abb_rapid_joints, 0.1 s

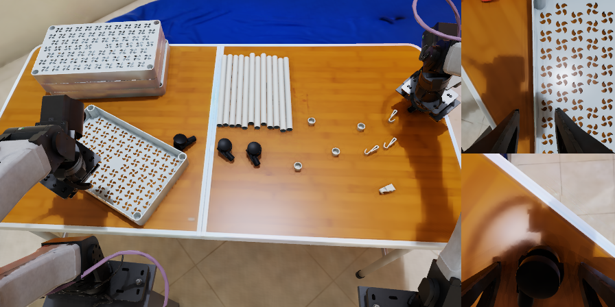R joints -5 132 95 -36 16 42, 492 -401 19, 25 -30 -92, -76 -65 1, 72. L joints 9 63 33 -46 -20 -54, 190 397 88, 19 37 -91, 91 -42 1, 32. Camera -73 2 704, 49 9 -87, 10 -99 -5
T_ROB_R: MoveAbsJ [-5.3,131.8,95.2,-36.4,16.2,42.0], vmax, fine, tool0;
T_ROB_R: g_MoveTo 72.0;
T_ROB_L: MoveAbsJ [8.7,62.6,33.2,-45.8,-19.7,-53.8], vmax, fine, tool0;
T_ROB_L: g_MoveTo 31.7;

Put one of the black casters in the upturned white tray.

T_ROB_R: MoveAbsJ [-5.4,131.6,95.8,-36.4,15.9,41.8], vmax, fine, tool0;
T_ROB_L: MoveAbsJ [8.5,62.2,33.4,-47.4,-19.7,-54.0], vmax, fine, tool0;
